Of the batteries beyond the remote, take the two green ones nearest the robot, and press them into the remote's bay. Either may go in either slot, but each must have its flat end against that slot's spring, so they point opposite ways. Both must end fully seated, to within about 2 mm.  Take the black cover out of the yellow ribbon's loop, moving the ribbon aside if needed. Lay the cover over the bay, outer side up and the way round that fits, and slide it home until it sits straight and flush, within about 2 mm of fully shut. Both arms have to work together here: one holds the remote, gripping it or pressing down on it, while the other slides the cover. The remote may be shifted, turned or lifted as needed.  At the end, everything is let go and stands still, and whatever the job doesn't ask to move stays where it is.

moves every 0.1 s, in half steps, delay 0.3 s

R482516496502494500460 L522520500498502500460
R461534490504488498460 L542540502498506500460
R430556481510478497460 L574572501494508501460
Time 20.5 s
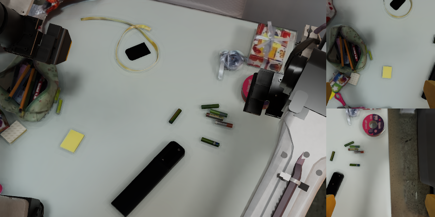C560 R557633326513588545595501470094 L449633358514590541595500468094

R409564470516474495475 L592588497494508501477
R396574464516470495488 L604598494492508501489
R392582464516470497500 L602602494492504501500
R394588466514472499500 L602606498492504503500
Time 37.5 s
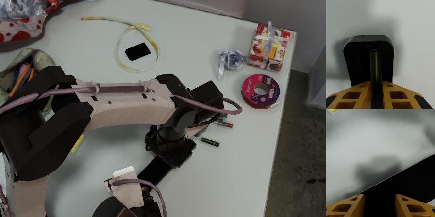C560 R485704313474567569593498537030 L508703331498600497575499433009

R503508494 L498508504
R501508494 L498508504
R501508494 L498508504
R503508494 L498508504
R503508494 L496508502
R501508494 L496508502
R501508494 L496508500
R501508494 L494508501
R499508494 L494506501
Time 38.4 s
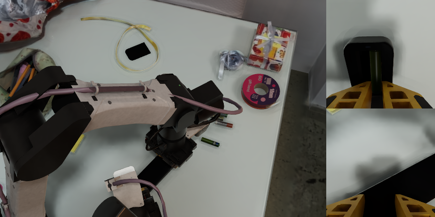C560 R486704313474567569593498537030 L509703332499600498575499433009

R499508494 L494506499
R499508494 L494506499
R499508494 L498502500500500502514
R499508494 L502500500500500500511
R499508494 L504488502502500498507
R499508494 L508478497501500492500
R499508494 L510468499501500490500
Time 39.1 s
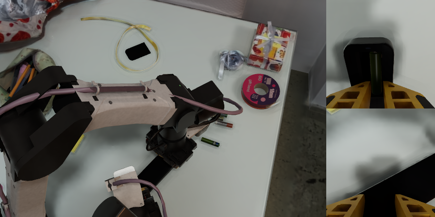C560 R486704313475567569593497537030 L508703333498600500574501433020

R499508494 L508458499503500488500
R499508494 L506456495501500488500
R499508494 L508454495503500488500
R499508494 L503468492499500492500
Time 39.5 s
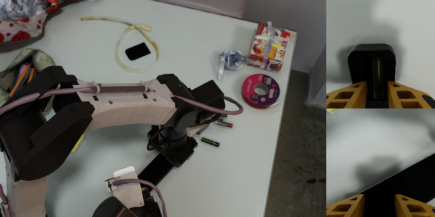C560 R486704313475567569593497537030 L509703333499600501574501433020

R499508494 L499484490496500496500
R499508494 L499486490
R499508494 L501486490
R499508494 L501484490
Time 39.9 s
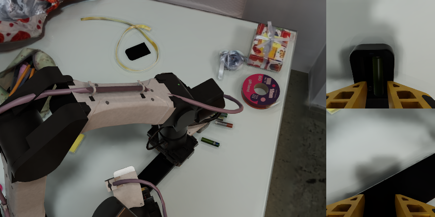C560 R486704313475567569593497537030 L510702334501600502574501433020

R499508494 L499486490
R499508494 L501486490
R499508494 L501486490
R499508494 L501486490
R499508494 L501486492
R499508494 L503486494
R501508494 L504486498
R499508494 L502488500
R499508494 L502494500
R499508494
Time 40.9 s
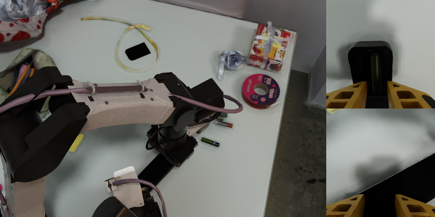C560 R486704313475567569593497537030 L510701333501600500574499433020

R499508494
R499508494
R499508494 L498504504502500502481
R499508494 L497508508502500504481
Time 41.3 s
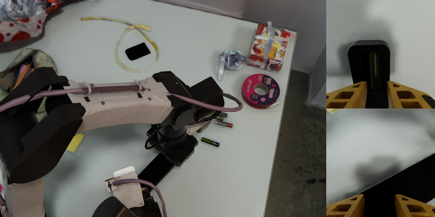C560 R486704313475567569593497537030 L510700333502600500574498433020

R499508494 L495514507503498506500
R499508494 L494518505501500506500
R499508494 L492522503499500508500
R499508494 L490526501499500510500
